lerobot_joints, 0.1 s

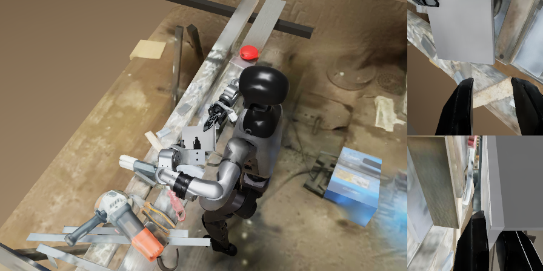R joints -20 -60 32 -41 -33 -22 13, 166 21 76, 18 96 -19, 2 19 98, 6. L joints -107 110 -96 -4 -37 -71 -74, 186 166 124, 9 -61 -79, -28 75 -61, 29. Camera -124 682 1101, 23 -51 -83, -91 -41 0
{"right_j1.pos": -20.1, "right_j2.pos": -60.1, "right_j3.pos": 32.2, "right_j4.pos": -41.0, "right_j5.pos": -32.8, "right_j6.pos": -22.2, "right_j7.pos": 13.3, "right_grip.pos": 7, "left_j1.pos": -107.2, "left_j2.pos": 110.3, "left_j3.pos": -96.0, "left_j4.pos": -3.6, "left_j5.pos": -37.2, "left_j6.pos": -70.5, "left_j7.pos": -73.9, "left_grip.pos": 36}

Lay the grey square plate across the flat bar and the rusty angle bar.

{"right_j1.pos": -20.4, "right_j2.pos": -57.2, "right_j3.pos": 34.7, "right_j4.pos": -41.6, "right_j5.pos": -35.5, "right_j6.pos": -21.0, "right_j7.pos": 13.8, "right_grip.pos": 0, "left_j1.pos": -107.2, "left_j2.pos": 110.3, "left_j3.pos": -96.0, "left_j4.pos": -3.6, "left_j5.pos": -37.2, "left_j6.pos": -70.5, "left_j7.pos": -73.9, "left_grip.pos": 36}
